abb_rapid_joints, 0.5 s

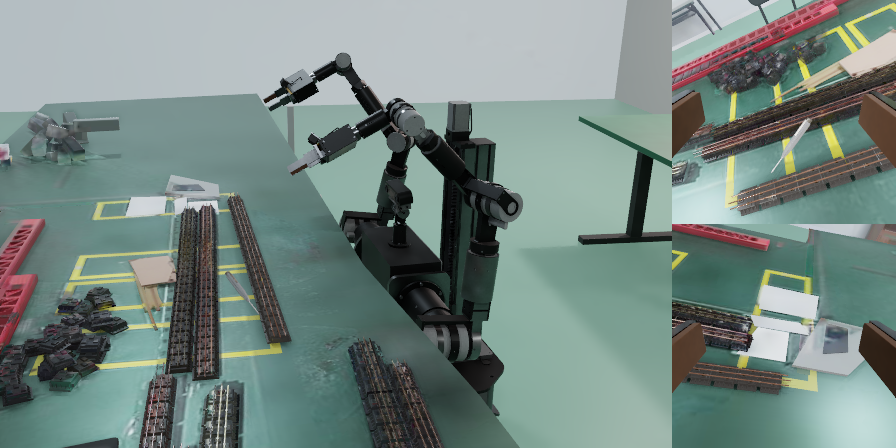R joints 99 103 47 56 40 85 -35, 417 -416 352, 88 -1 -47, 7 -99 15, 74. L joints 84 -93 -75 -52 -15 -73 -145, 472 380 343, 89 -1 -46, -20 -91 -37, 74. Torso joints 0. Base. Camera 763 2098 835, -21 -92 -34, -97 22 0
T_ROB_R: MoveAbsJ [98.8,102.9,47.0,55.6,39.8,85.3,-34.6], vmax, fine, tool0;
T_ROB_R: g_MoveTo 74.0;
T_ROB_L: MoveAbsJ [84.0,-93.0,-74.9,-52.2,-15.3,-73.0,-144.6], vmax, fine, tool0;
T_ROB_L: g_MoveTo 74.0;
Set_torso [0.2];
Set_base [0.0,0.0,0.0];

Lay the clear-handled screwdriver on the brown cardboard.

Set_base [18.2,-14.6,-0.4];
